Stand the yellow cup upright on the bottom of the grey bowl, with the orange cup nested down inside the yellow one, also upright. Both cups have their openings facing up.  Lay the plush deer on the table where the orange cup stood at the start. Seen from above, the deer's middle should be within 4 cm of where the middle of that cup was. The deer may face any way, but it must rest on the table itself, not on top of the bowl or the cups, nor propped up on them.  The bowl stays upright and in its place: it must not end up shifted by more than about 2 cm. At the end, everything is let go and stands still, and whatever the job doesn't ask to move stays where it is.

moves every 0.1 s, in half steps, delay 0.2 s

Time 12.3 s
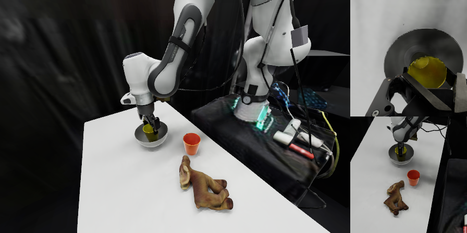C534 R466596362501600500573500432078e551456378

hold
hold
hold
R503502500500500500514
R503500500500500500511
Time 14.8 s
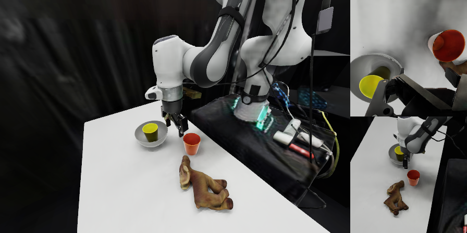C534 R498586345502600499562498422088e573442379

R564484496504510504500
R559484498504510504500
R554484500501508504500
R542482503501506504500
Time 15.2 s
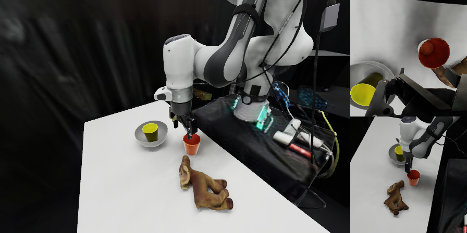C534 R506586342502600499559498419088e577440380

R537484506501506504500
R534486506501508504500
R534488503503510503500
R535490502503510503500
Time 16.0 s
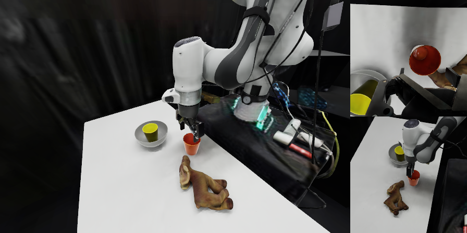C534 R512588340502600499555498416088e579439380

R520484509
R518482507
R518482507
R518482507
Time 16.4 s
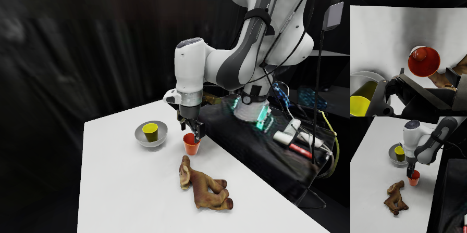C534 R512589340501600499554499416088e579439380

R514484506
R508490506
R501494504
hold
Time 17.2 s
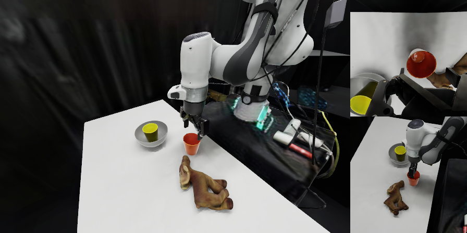C534 R515586341499600499553500415088e583438382

R494506500
R496506499
R496506499
R497506497
R497506497
R497506497
R496504499
R494504497
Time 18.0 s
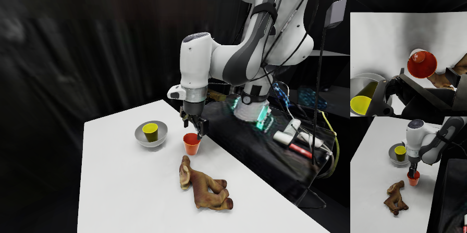C534 R515586341499600499553500415088e583438382

R494502497
R496500499
hold
hold
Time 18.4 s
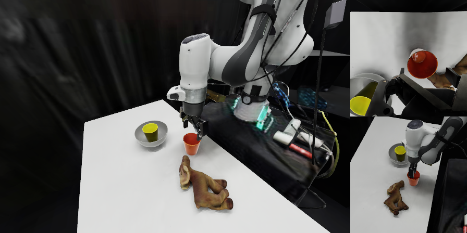C534 R515587341500600500553500415088e582438382

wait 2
R503516500
R503530500
R503540500
R499542499
R499538499
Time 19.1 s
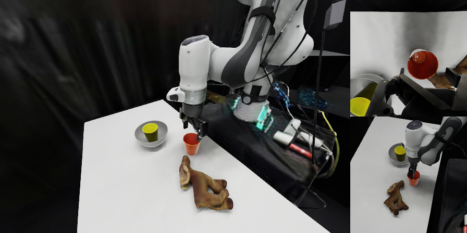C534 R515588341500600500553500415088e581439381

R497532497
R497526494
R496522493
R496522493
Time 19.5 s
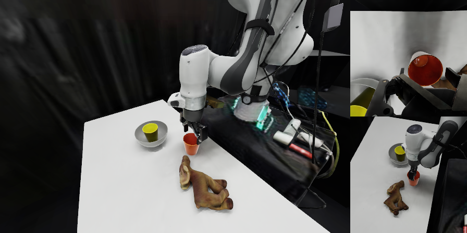C534 R515593342500600501553501415088e577440378

R496520493
R499514493
R499510493
R499504493
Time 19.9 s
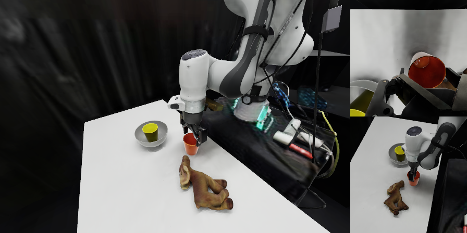C534 R515596342500600501553501415088e575442377

R499502493
R499502493
R499502493
R501502493
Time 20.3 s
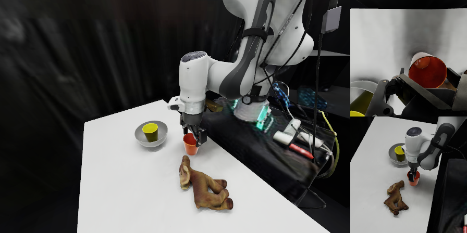C534 R515597342500600501553501415088e574442376

R503502494
R504502496
R504500499
hold
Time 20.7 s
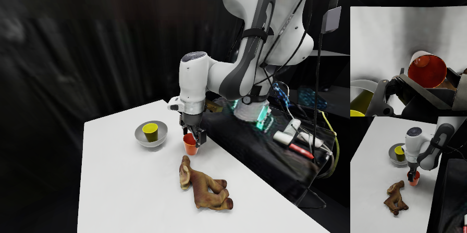C534 R514597341500600500553501415088e574442376

hold
hold
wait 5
R501498501500500500460
R501498501500500500460
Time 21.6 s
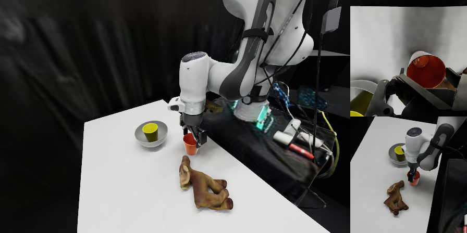C534 R515597341500600500553500415088e574442376

R500498500500500500460
R500496500500500500460
R499474501500500500460
R496450501500500500460
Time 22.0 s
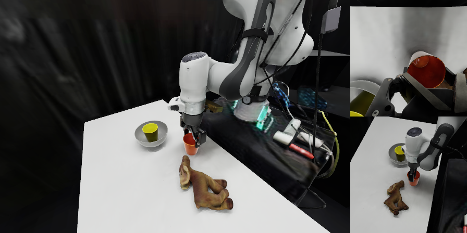C534 R515597341500600500553500415077e574442376

R477418511
R460390520
R430378532
R408380543
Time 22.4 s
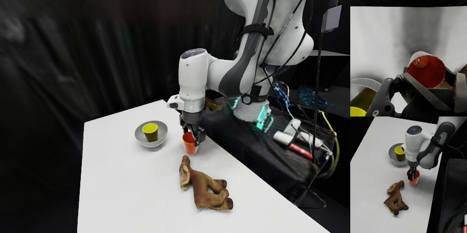C534 R513594341500600499552500415077e576441378

R403402547
R403424547
R413444540
R413456538
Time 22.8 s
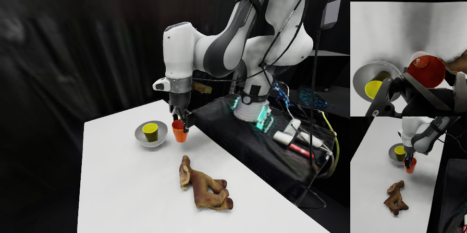C534 R501578346499600498552499415077e581438384

R411466538
R409474536506498497490
R402484537506500497490
R401490536504500496490
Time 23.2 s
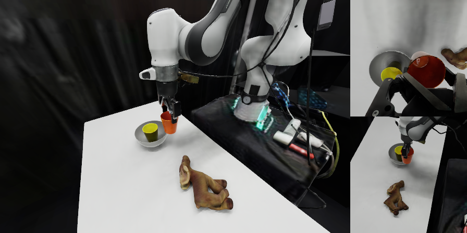C534 R490571352498600498553499415077e580438386

R405496535504500496490
R423498525504500496490
R435504519504500496490
R445504515503502494490
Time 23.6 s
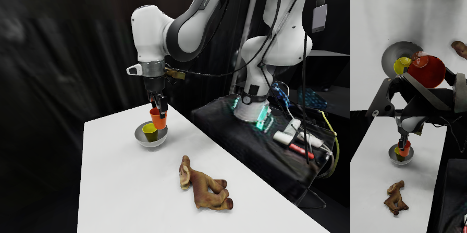C534 R479569356498600498553500415077e575440385

R449504514503502494490
R453504515504502496490
R456504515
R466502511
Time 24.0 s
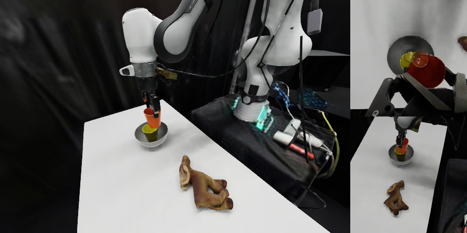C534 R472569359498600498553500415077e570442384

R470504510
R474508508
R474510508
R474512508
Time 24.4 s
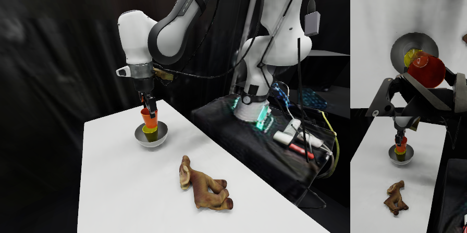C534 R468570360498600499553500415077e567444383

R477510508
R479506507
R480502506
R482498504
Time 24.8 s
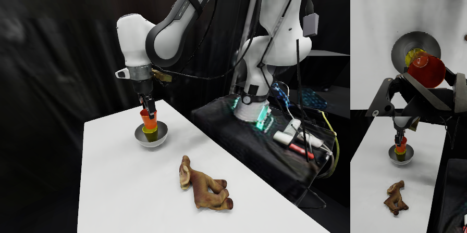C534 R467572361499600499553500415077e565445382

R484498504
R484498504
R487498504
R492500500
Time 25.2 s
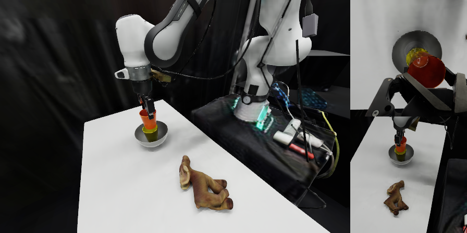C534 R466572361499600499553500415077e564445382

R496500499
R501502496
R503500497
R504498499
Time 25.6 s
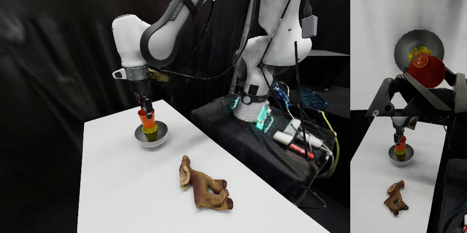C534 R464572362500600500553500415077e563446382

hold
R503498503
hold
hold
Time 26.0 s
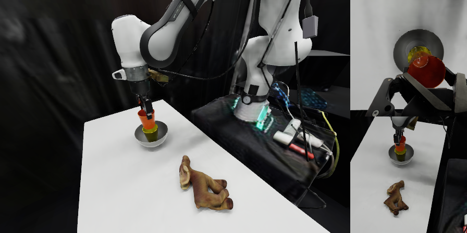C534 R464572361500600500553501415077e563446381

R503498500
R504498499
R504498499
R504498499
R504498499
R504498499
R504498499
R504498499
R503498500
R503498500
R503518500
R503536497
R501560499
R494574497
R490582496
R486566497
R484558496
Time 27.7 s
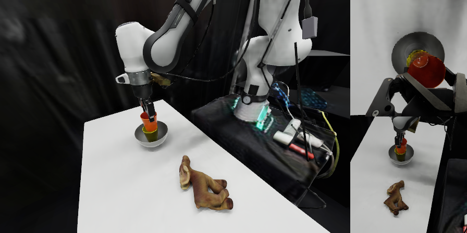C534 R467578362501600500552500415077e562447381

R483550497
R483544497
R483542497
R483540497
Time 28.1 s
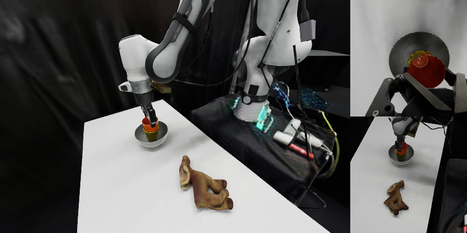C534 R467585362501600501552500414077e558450379

R483538497
R483538497
R483536497
R482532498
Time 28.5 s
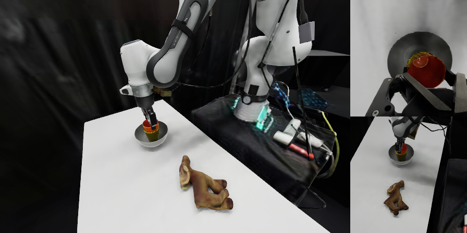C534 R467588362501600501551500414077e557451378

R483528500
R482522498
R482518498
R482518498
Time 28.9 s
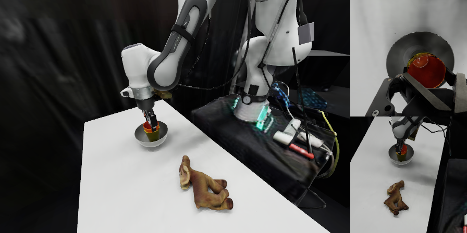C534 R467590362501600501551501414077e556452378

R482518498
R483516500
R486512500
R489506500
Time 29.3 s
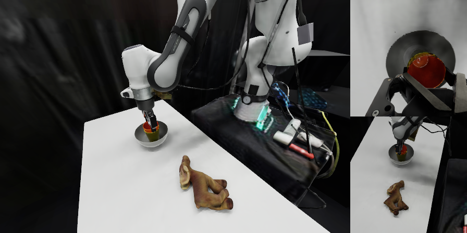C534 R466591361500600501552501415077e555453378

R493502499
hold
hold
hold
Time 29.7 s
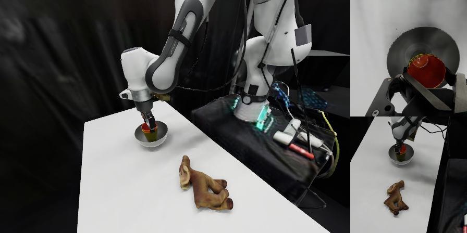C534 R464592361499600500553501415077e553454378

hold
hold
R504500499
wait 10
R504500501499500499514
R504500501499500499512
R504498501499500499512
R501498501500498500508
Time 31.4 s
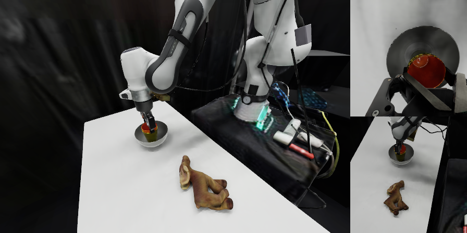C534 R464592361499600500553500415079e553454378

R499480504
R497466503
R504448496500490500500
R511430486500482500500
R529432466501466501500
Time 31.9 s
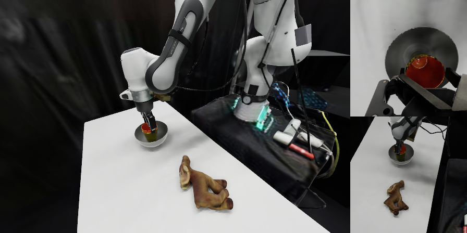C534 R465592361500600500553500415088e554454378

R543442449501456501500
R560460441503448503500
R568476441503446503500
R568484444504444504500
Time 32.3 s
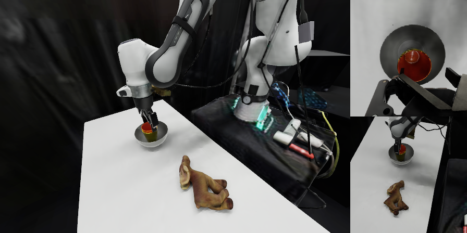C534 R468586355501600498565498424088e557451378

R565486447503444506500
R560488447503444506500
R560488447501444507500
R557488447501444507500
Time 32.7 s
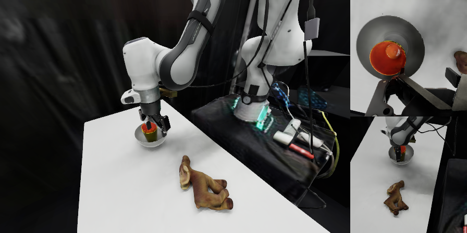C534 R478587344503600499583497445088e561449376

R557490447501444507500
R557490447501444507500
R557492447501444507500
R556494445503444509500
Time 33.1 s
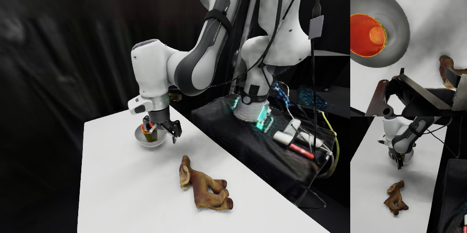C534 R485588335503600499594496467088e563448375

R556496445503442509500
R551498449500446508500
R544498456500452508500
R534498466500458508500
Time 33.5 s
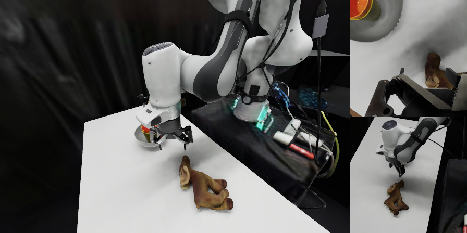C534 R495590323503600500600497497088e565448372

R524500476501462507500
R517500480501466507500
R513500485501470507500
R509502486500474506500
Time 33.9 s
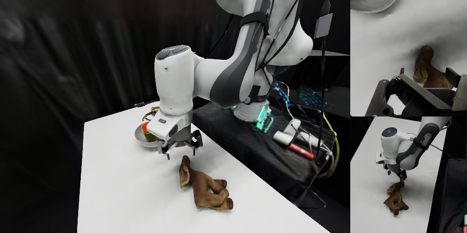C534 R502591317503600500598497518088e566448370

R506504489500478506500
R501506490500476506500
R500510492500470506500
R499514490500466506500
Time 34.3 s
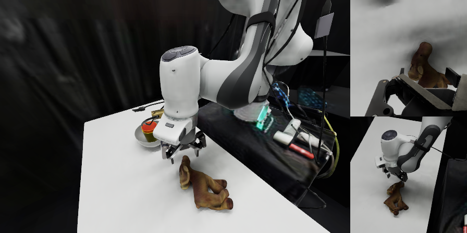C534 R504592315503600500596497528088e566448370

R496514493500472506500
R493510496499482507500
R490506499499490507500
R490502501500494506500
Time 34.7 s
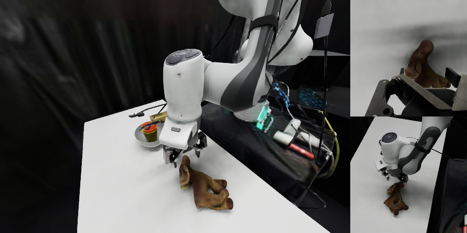C534 R506593313503600500591497542088e566448369

R490500501500496506500
R490500501500496506500
R491500503
R494502503
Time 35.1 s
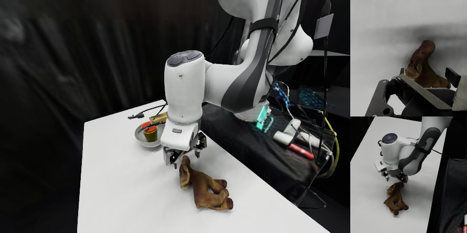C534 R506594313502600500590499545088e565449369

hold
hold
hold
hold
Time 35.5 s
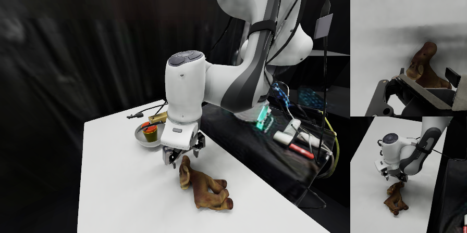C534 R505594313500600500589500546088e565449369

hold
hold
hold
hold
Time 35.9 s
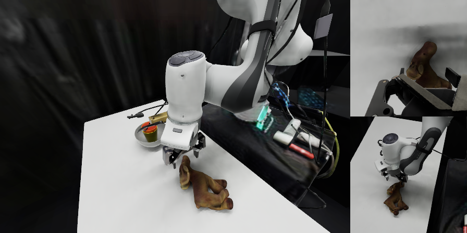C534 R505594313500600500589500545088e565449369

hold
R497524503
R497546506
R497548506
R497554506
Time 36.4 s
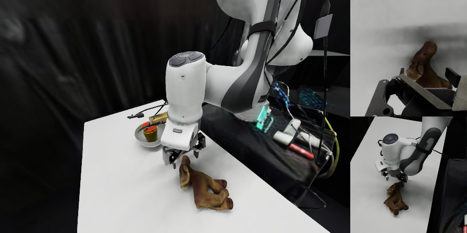C534 R505594313500600500589500545088e565449369

R496550504
R491542503
R489536503
R486528500
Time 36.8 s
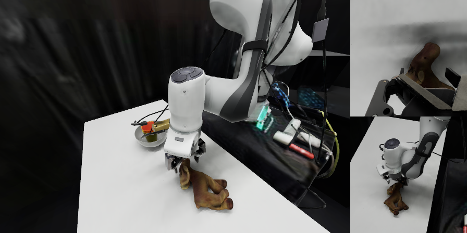C534 R506602314501600499589500545088e561453367

R484518498
R484516498
R484516498
R484518498
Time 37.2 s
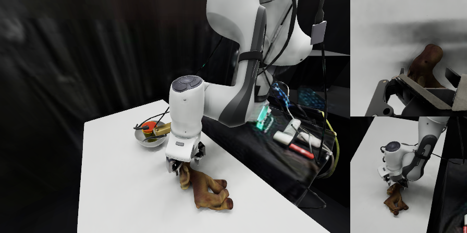C534 R506607314501600499589500545088e558455366

R486522497
R486518497
R486512497
R486506497
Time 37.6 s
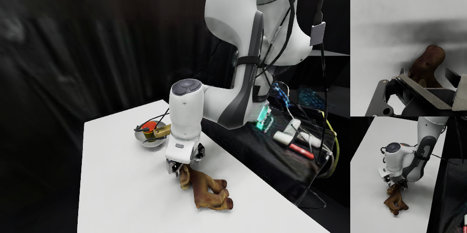C534 R506609314501600499589500545088e557456365

R486502497
R489500497
R493502499
hold
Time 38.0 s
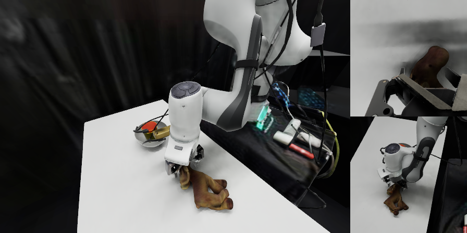C534 R505610314500600499589500545088e556457364

hold
R501500504
R503498503
R503498503
